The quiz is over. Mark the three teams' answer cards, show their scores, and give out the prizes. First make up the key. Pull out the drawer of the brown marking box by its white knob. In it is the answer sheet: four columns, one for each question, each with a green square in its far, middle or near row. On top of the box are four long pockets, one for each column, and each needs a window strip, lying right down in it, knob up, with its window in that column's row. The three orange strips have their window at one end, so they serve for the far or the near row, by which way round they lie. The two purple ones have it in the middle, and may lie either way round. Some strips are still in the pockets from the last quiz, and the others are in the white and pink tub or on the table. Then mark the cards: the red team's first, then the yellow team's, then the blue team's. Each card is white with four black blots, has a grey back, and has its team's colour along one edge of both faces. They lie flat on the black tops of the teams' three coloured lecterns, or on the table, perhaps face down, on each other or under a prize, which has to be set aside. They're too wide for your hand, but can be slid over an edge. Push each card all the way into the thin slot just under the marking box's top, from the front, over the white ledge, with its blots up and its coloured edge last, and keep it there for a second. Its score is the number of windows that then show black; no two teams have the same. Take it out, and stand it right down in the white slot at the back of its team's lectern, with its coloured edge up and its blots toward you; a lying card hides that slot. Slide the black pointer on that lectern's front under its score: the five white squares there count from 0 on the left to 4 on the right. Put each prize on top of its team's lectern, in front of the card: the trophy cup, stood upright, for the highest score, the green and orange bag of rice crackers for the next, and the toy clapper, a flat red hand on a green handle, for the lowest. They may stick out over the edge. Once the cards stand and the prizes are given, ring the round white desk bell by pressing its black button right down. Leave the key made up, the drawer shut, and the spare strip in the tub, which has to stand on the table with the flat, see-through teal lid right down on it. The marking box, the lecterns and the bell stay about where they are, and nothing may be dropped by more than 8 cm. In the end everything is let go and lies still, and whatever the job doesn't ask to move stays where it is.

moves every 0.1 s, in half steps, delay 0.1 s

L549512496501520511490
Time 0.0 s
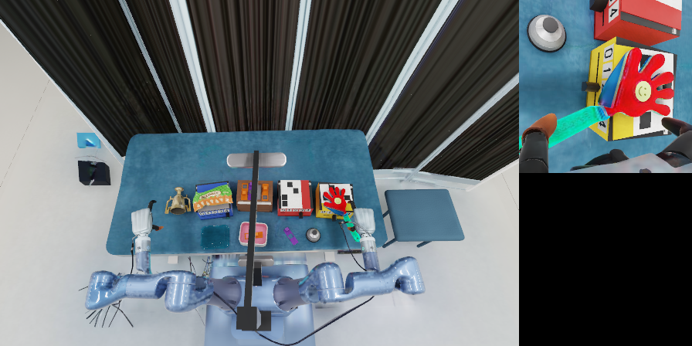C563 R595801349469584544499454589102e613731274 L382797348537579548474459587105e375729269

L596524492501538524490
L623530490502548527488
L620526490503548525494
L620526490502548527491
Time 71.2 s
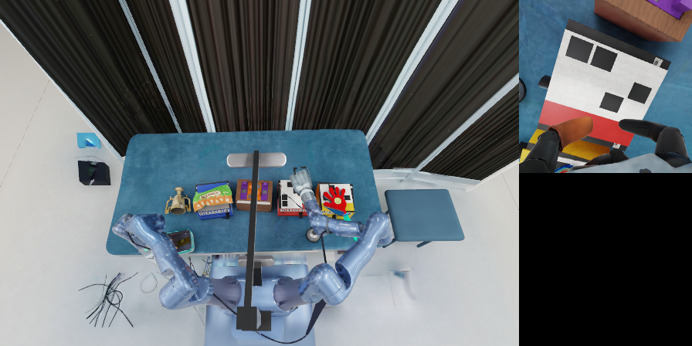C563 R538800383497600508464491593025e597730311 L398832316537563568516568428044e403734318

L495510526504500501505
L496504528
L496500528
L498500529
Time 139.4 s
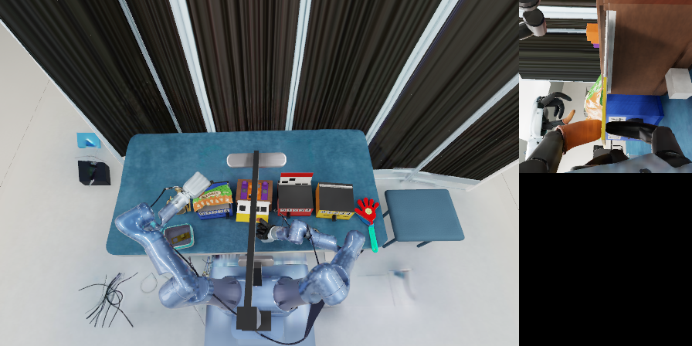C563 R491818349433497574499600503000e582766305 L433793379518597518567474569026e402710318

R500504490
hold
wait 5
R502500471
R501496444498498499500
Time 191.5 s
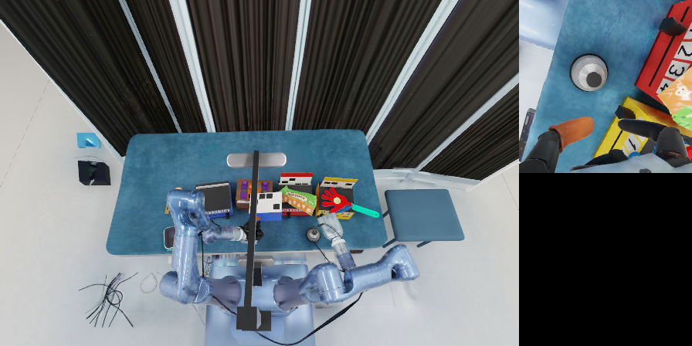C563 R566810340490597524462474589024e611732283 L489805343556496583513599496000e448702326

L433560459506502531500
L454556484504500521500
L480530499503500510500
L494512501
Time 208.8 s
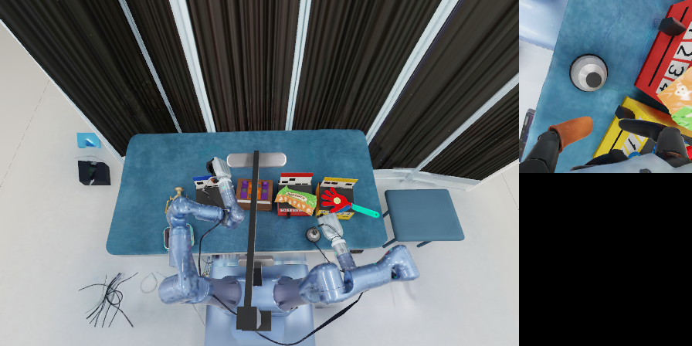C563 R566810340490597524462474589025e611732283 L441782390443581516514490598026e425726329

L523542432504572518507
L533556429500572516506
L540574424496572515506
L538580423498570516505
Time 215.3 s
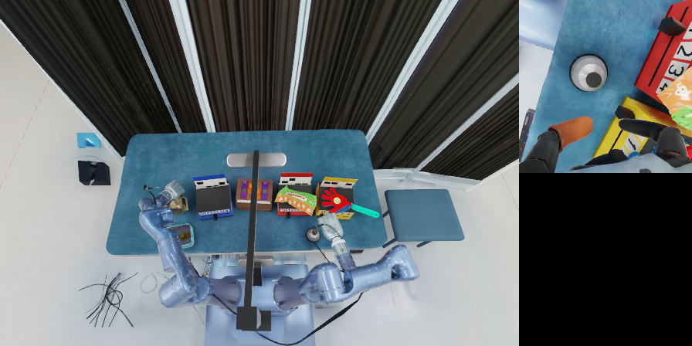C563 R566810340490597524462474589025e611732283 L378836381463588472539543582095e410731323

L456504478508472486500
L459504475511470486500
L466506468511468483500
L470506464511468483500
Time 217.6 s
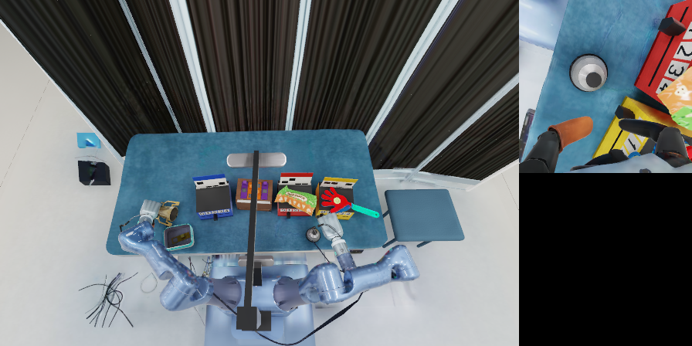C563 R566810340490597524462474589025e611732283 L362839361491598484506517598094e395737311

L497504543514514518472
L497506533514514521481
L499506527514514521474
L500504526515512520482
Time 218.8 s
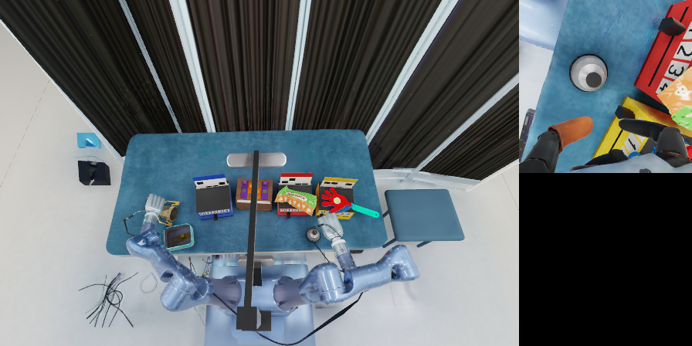C563 R566810340490597524462474589025e611732283 L361840371471596500517505598019e397747308

hold
hold
L504484501501496486490
L510470500501492470490
L515460504500492464490
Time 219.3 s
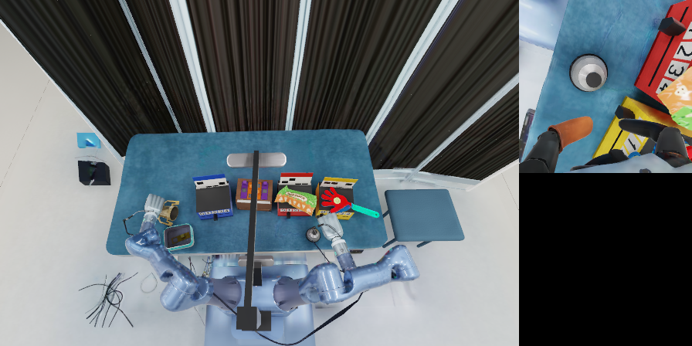C563 R566810340490597524462474589025e611732283 L362838370482598499514504599019e396744309

L520460503501490463490
L530464504501490460490
L536468503501490457490
L539466503501490460490
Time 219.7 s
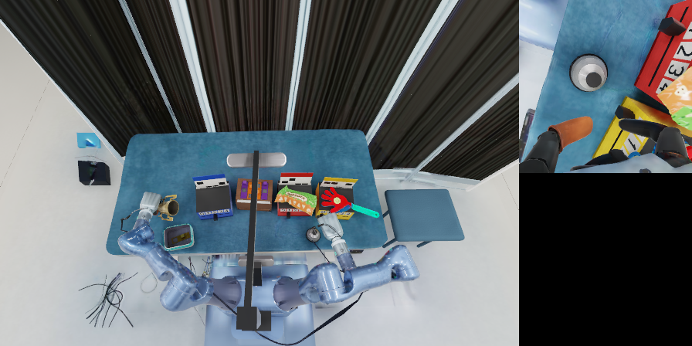C563 R566810340490597524462474589025e611732283 L369831371516599499505501600019e393736309

L539466503501488460490
L525480504501494476490
L506492502501500493490
hold
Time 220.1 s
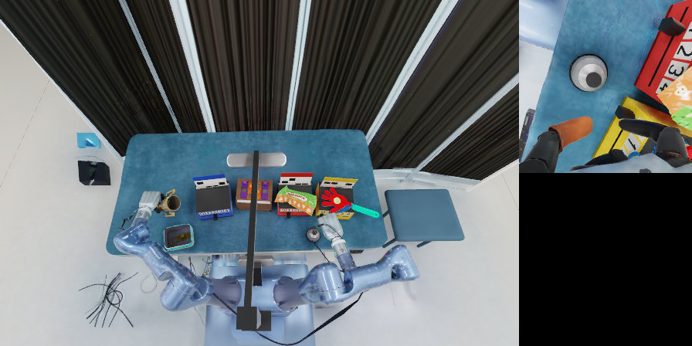C563 R566810340490597524462474589025e611732283 L373827371530595500501500600019e392733309

hold
hold
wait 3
L543474493502496478490
L585448486502492458490
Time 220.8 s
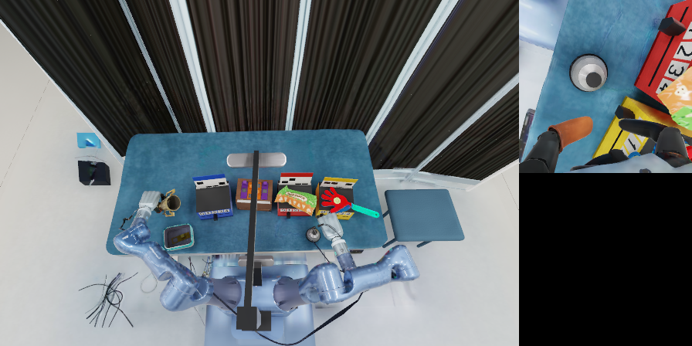C563 R566810340490597524462474589025e611732283 L376826370536593500499500600019e392730309

L607432493503492451490
L607430500502492453490
L605432512500492462490
L605432522499492466490
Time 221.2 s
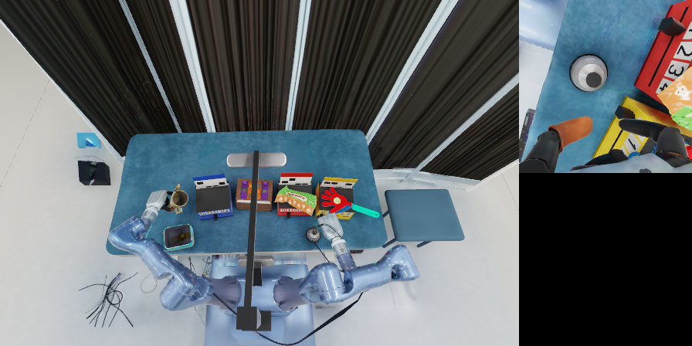C563 R566810340490597524462474589025e611732283 L397813369564577504493501600019e393720311

L604436501499490459490
L599444471500490449490
L601470478496488451490e490502490
L608490502496488456490e500522503
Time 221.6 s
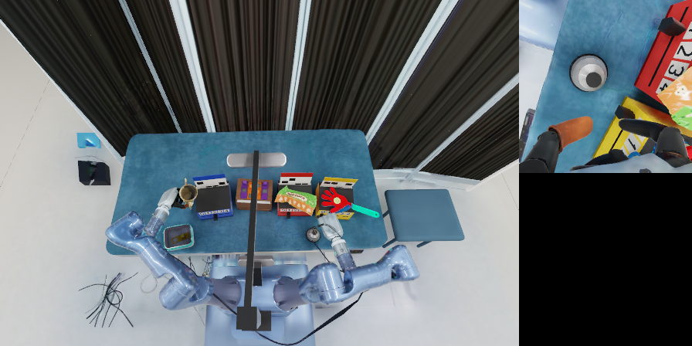C563 R566810340490597524462474589025e611732283 L417802368584553509486505599019e394715312

L589518519497490472490
L564542525496494486490
L535530517497498495490
L516510505
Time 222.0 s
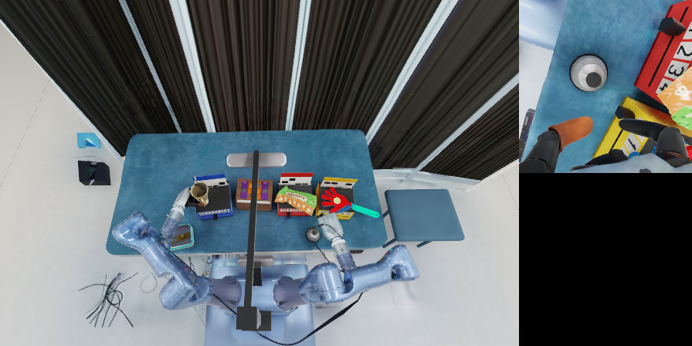C563 R566810340490597524462474589025e611732283 L431806372590542512483509598019e396720314

hold
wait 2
L500514500
L498526499500500497490
L498528496
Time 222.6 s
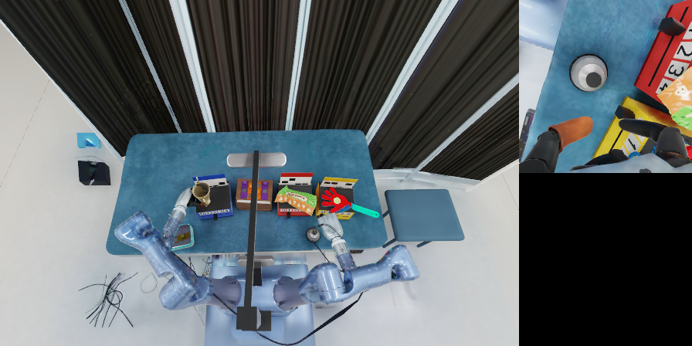C563 R566810340490597524462474589025e611732283 L430809372590541513482509598019e396723314

L502520497
L504510498
L503504500
hold
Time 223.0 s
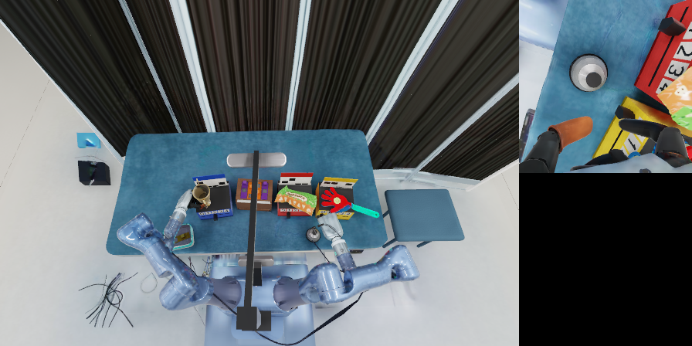C563 R566810340490597524462474589025e611732283 L430811372590541512482509598019e396726314

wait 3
L501502498
L501504498
L501504498500502500519
L500504497500502500519
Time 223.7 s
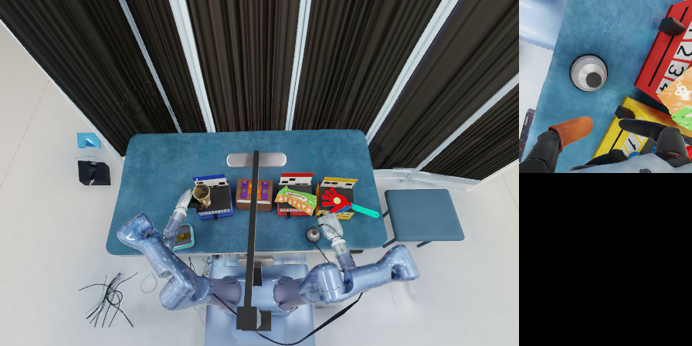C563 R566810340490597524462474589025e611732283 L431811372591540512483509598019e396726314

L500504497500500500514
L500502497499500502505
hold
hold
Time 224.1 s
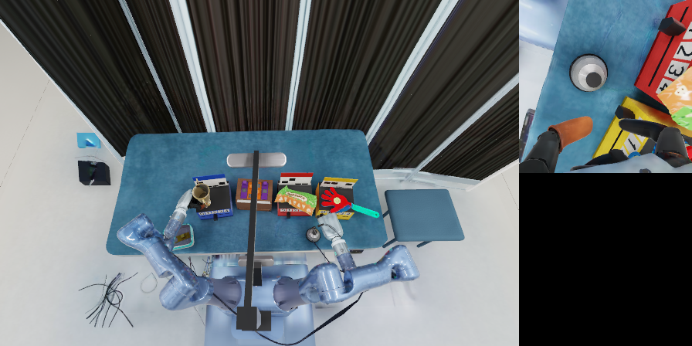C563 R566810340490597524462474589025e611732283 L431811372591540512483509598026e396727314

L482502496
L469502494
L454498494
L448494492
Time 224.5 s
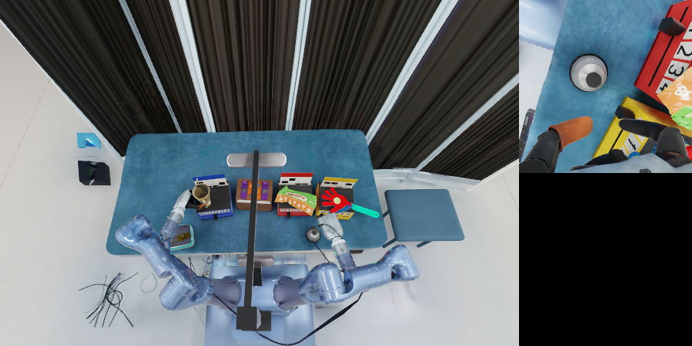C563 R566810340490597524462474589025e611732283 L426811371591540512483509598026e394726312

L433484488502500501508
L423474485500500503508
L418462478500500503517
L418452471500500503516
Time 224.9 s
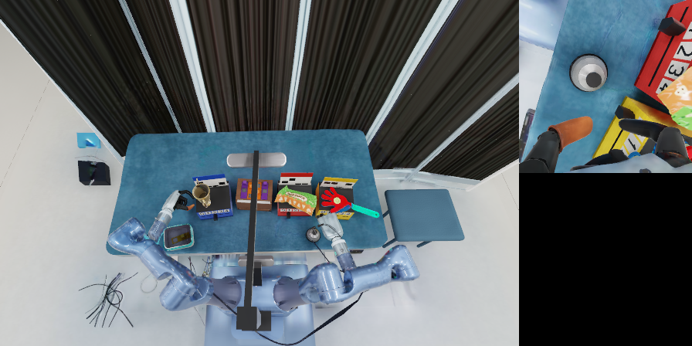C563 R566810340490597524462474589025e611732283 L413806368591539512483510598036e390721308

L418448466500500503523
L418446468500500503518
L449468480502500504510
L482490494
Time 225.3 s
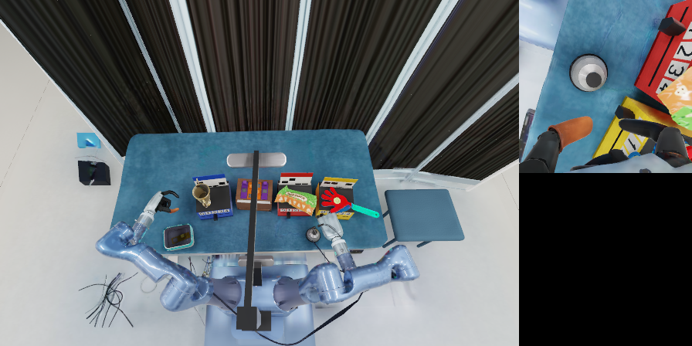C563 R566810340490597524462474589025e611732283 L398797363591541512483509598054e386715303

hold
hold
hold
L515542474501492506494
L528584448502484514494
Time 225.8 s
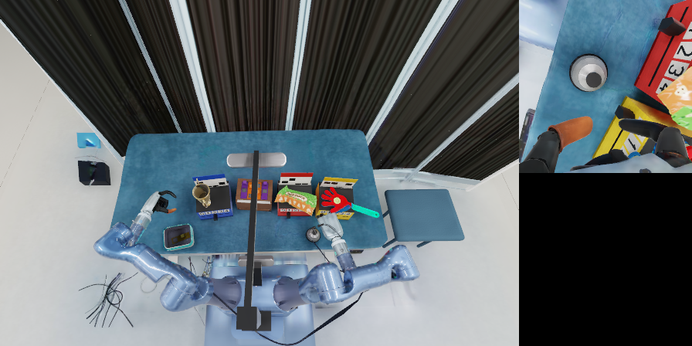C563 R566810340490597524462474589025e611732283 L400802360587546515480506598054e386719302

L531602432496490528487
L521594438495500545489
L508568451497508556489
L500554454496510560495
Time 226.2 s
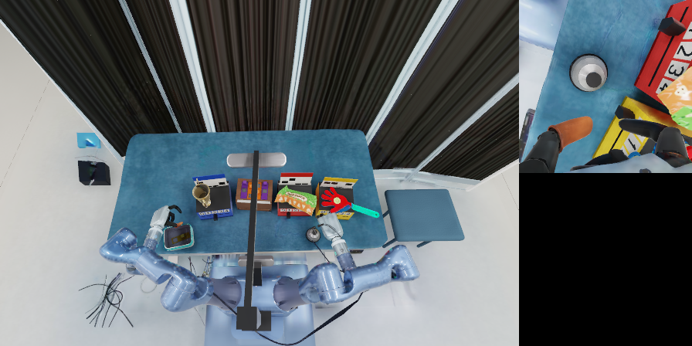C563 R566810340490597524462474589026e611732283 L402818349569571513480501598040e386727302

L492536468499508566493
L492530471502506565495
L493518464493498563493e517542511
L492510455486490563500e523542516
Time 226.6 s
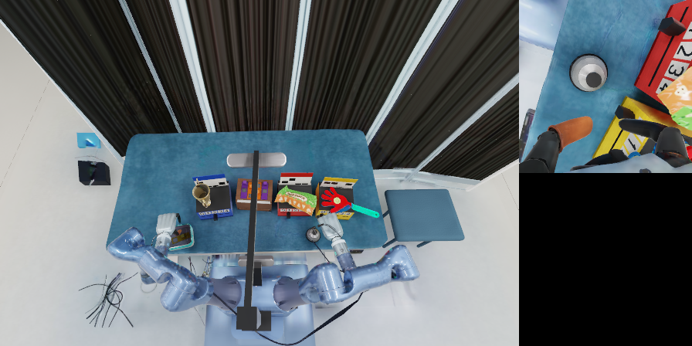C563 R566810340490597524462474589026e611732283 L399825342524597509487494599030e389735305

L498520460484486543500
L502538466483486528500
L502540481490492513500
L505532497
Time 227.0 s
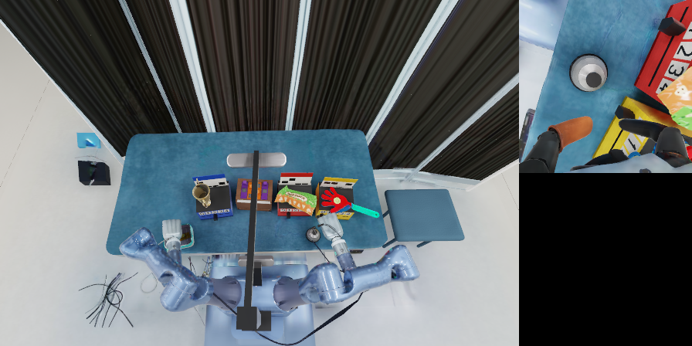C563 R566810340490597524462474589026e611732283 L398830336500600500480500598027e393742307

L500522500
L500518497
L498510499
L501510496
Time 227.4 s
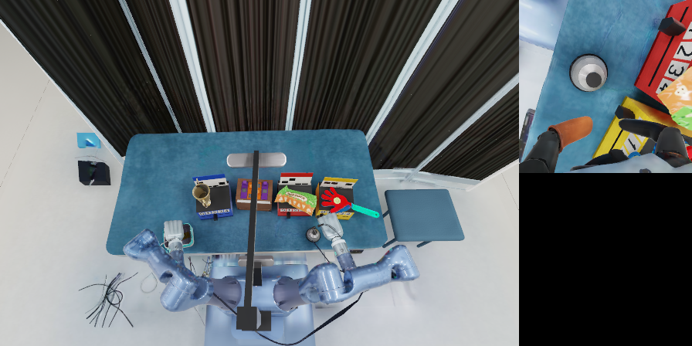C563 R566810340490597524462474589026e611732283 L398832337500600501480499598027e394745306

L501510493
L501510493
L502510494
L502510494
L501510493
L501510493
L501510493
L501510493
L501510493
L501510493
L501510493
R490530500485522496490 L500480497
R478560498469544494490 L497452500
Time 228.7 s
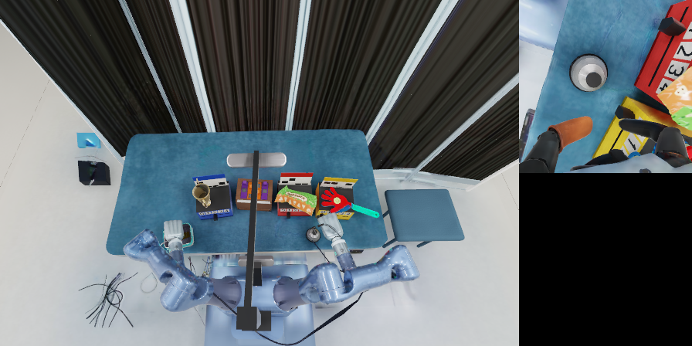C563 R566814340496598519471481594023e609740285 L398830336501600500480500598027e393740308

R468576495463552499487 L472422526500500500526
R473578499466552498492 L449412549502500501526
R481570498479532501500 L434406560502500504540
R490560497492512504500 L432408561500500503533
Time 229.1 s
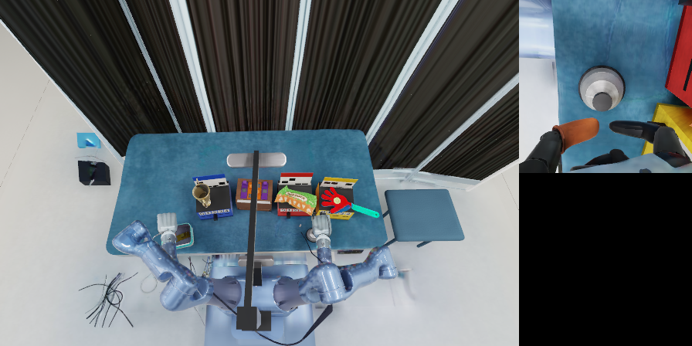C563 R561827340500600501497499600009e603754287 L391815344501600500480500598056e392725309

R500540500 L456444537500500503519
R496524499 L482478514500500503507
R498516499
R498516499
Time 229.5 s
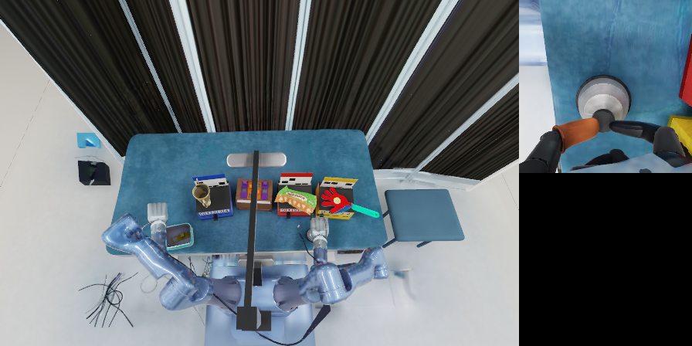C563 R561833340500600500498500600009e600759288 L385808349500600500480500598070e392712309

R498512499
R497506498
R498506496
R498506496
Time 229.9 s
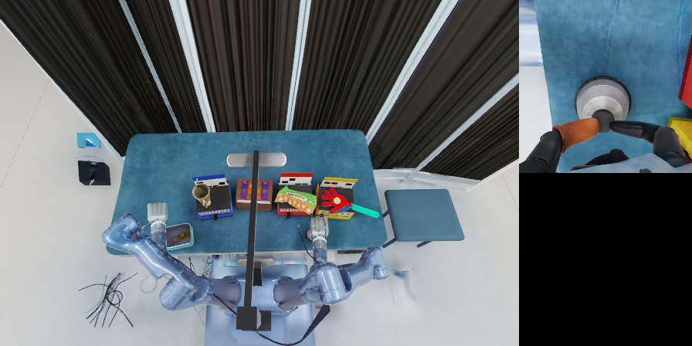C563 R561834341500600501498499600009e600759288 L385808349500600500480500598071e392712309

R498506496
R498506496
R498506496
R498506496
R498506496
R498506496
R498506496
R498506496
R498506496
R498478496
R498450496
R504438498510492503531
R511442499522484505531
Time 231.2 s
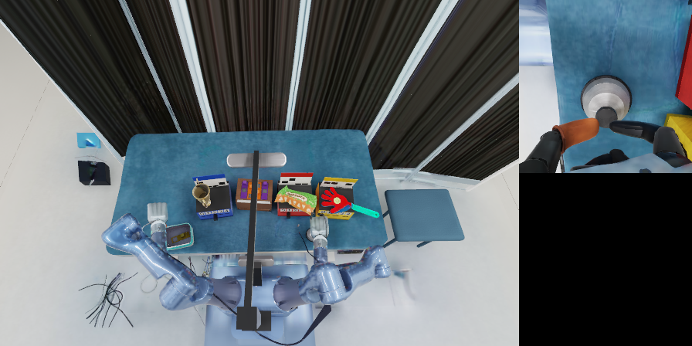C563 R561826340498600503496497600018e603754288 L385808349500600500480500598071e392712309

R514448496526474505540
R510446503528466507527
R522442502523458500532
R530440498521452493522
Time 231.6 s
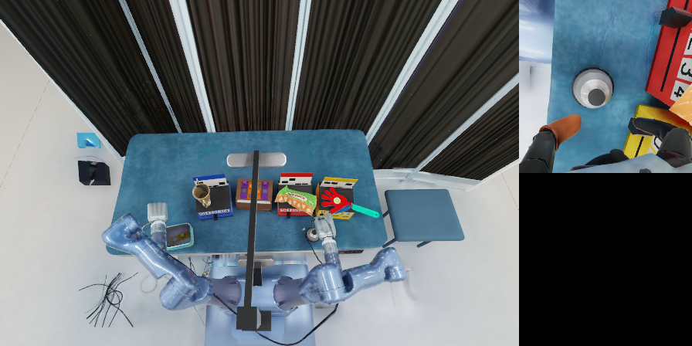C563 R563815340490597520475478594062e609742284 L385808349500600500480500598071e392712309

R521464496512470491513
R505490497504488495505
hold
hold
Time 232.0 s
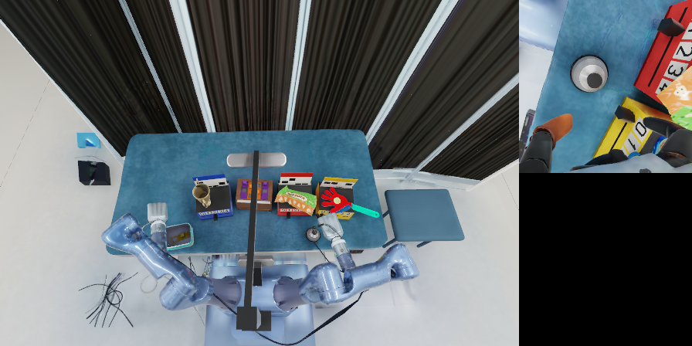C563 R566810340490597524463474589071e611732284 L385808349500600500480500598071e392712309

hold
hold
hold
hold
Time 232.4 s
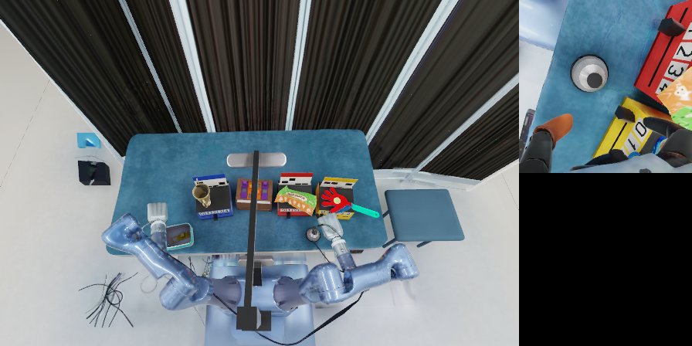C563 R566810340490597524462474589071e611732284 L385808349500600500480500598071e392712309

hold
hold
hold
hold
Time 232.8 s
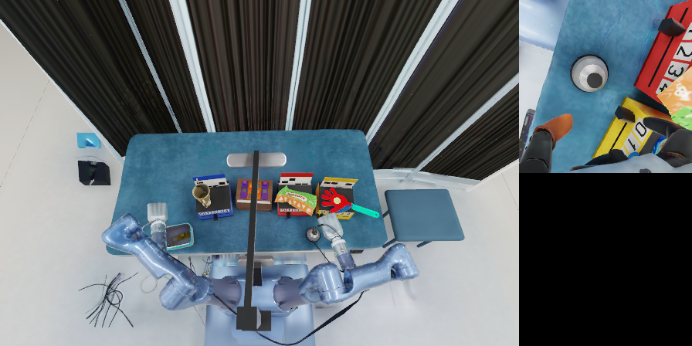C563 R566810340490597524462474589071e611732284 L385808349500600500480500598071e392712309

hold
hold
hold
hold
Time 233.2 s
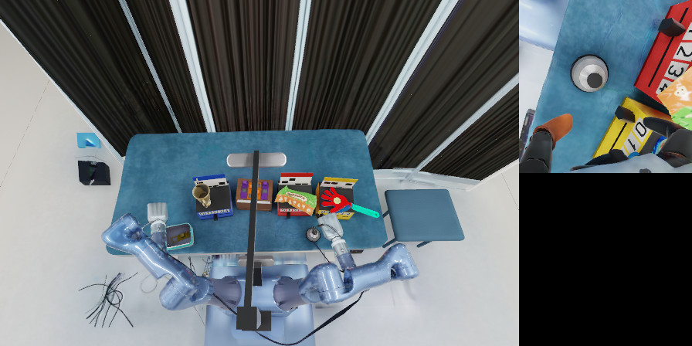C563 R566810340490597524462474589071e611732284 L385808349500600500480500598071e392712309

done
